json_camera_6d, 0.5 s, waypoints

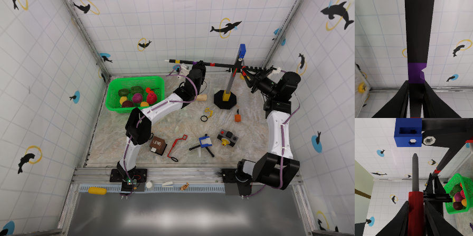R 298 -207 733, -64 -66 40, 3 49 87, 16. L 123 -282 859, 26 -84 48, -1 -50 -87, 14. Camera 945, -4 -50 -87
{"right": {"position": [0.298, -0.207, 0.733], "rotation": [0.771, -0.566, 0.293, 0.034, 0.495, 0.868], "gripper": 0.016}, "left": {"position": [0.123, -0.282, 0.859], "rotation": [-0.966, -0.219, 0.136, -0.010, -0.495, -0.869], "gripper": 0.014}}

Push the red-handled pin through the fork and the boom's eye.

{"right": {"position": [0.298, -0.207, 0.733], "rotation": [0.771, -0.566, 0.292, 0.034, 0.495, 0.868], "gripper": 0.000}, "left": {"position": [0.126, -0.274, 0.870], "rotation": [-0.969, -0.200, 0.146, -0.027, -0.501, -0.865], "gripper": 0.000}}
